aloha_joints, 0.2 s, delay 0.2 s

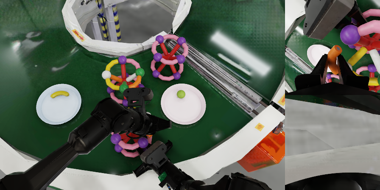R joints 61 103 -18 23 -57 4, 247 -14 45, 71 58 -40, -60 80 9, 17. L joints -51 103 -91 -10 61 -36, 267 -61 163, 15 -38 -91, 18 92 -35, 17. Camera 52 -24 838, 44 -2 -90, -6 -100 -1
[-0.883, 1.792, -1.595, -0.181, 1.071, -0.626, 0.20, 1.059, 1.797, -0.319, 0.407, -0.990, 0.063, 0.20]

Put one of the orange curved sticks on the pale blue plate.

[-0.884, 1.784, -1.644, -0.166, 1.134, -0.635, 0.00, 1.059, 1.806, -0.315, 0.399, -0.999, 0.071, 0.00]
